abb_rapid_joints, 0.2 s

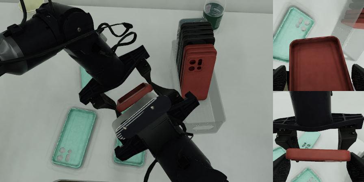R joints 67 79 -43 -92 33 91, 254 -12 245, 79 46 -40, 59 -76 28, 72. L joints -36 105 -88 -18 61 -61, 312 8 182, 6 -42 -91, 52 -76 39, 82. Camera 20 -28 691, 50 4 -86, 8 -100 0
T_ROB_R: MoveAbsJ [67.3,78.8,-42.6,-91.6,33.4,91.2], vmax, fine, tool0;
T_ROB_R: g_MoveTo 72.2;
T_ROB_L: MoveAbsJ [-36.2,104.9,-88.3,-18.4,60.8,-61.2], vmax, fine, tool0;
T_ROB_L: g_MoveTo 81.8;

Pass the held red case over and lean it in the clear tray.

T_ROB_R: g_MoveTo 63.1;
T_ROB_L: MoveAbsJ [-35.8,104.6,-88.8,-18.4,61.6,-61.0], vmax, fine, tool0;
T_ROB_L: g_MoveTo 99.8;
